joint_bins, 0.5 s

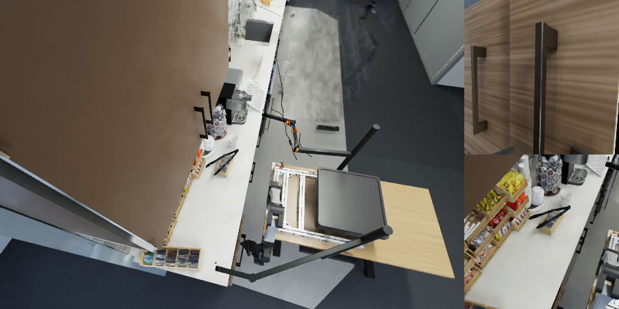R joints 91 142 67 7 52 -19, 137 379 89, 79 25 -56, 58 2 82, 66. Camera 156 680 1719, 12 -53 -84, -98 -22 0

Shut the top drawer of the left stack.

121 128 127 137 125 118 230
